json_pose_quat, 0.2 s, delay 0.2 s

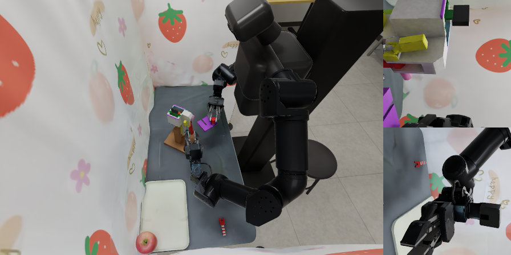R 156 31 209, 27 93 -26, 96 -28 -1, 22. L 277 105 198, 1 -100 -4, -100 -1 1, 25. Camera 323 575 956, -5 -56 -83, -100 10 0
{"right": {"position": [0.156, 0.031, 0.209], "rotation": [0.368, -0.637, -0.472, -0.486], "gripper": 0.022}, "left": {"position": [0.277, 0.105, 0.198], "rotation": [0.491, 0.512, -0.506, 0.490], "gripper": 0.025}}

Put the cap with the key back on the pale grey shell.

{"right": {"position": [0.185, 0.052, 0.262], "rotation": [0.414, -0.581, -0.535, -0.452], "gripper": 0.000}, "left": {"position": [0.283, 0.107, 0.201], "rotation": [0.490, 0.509, -0.511, 0.489]}}
